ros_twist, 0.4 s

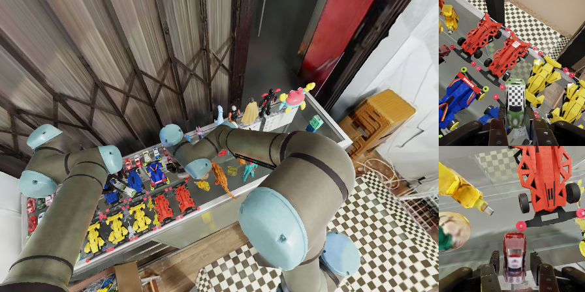R 511 8 16, -1 0 -100, 17 99 0, 41. L 499 252 132, -31 -26 -91, -64 76 0, 26. Camera 124 18 897, 44 -20 -88, -41 -91 0

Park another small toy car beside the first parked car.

right_twist: {linear: {x: 0.000, y: 0.000, z: 0.000}, angular: {x: 0.00, y: 0.00, z: -0.02}}
right_gripper: {position: 0.000}
left_twist: {linear: {x: 0.000, y: 0.000, z: 0.000}, angular: {x: 0.00, y: 0.00, z: 0.00}}
left_gripper: {position: 0.000}
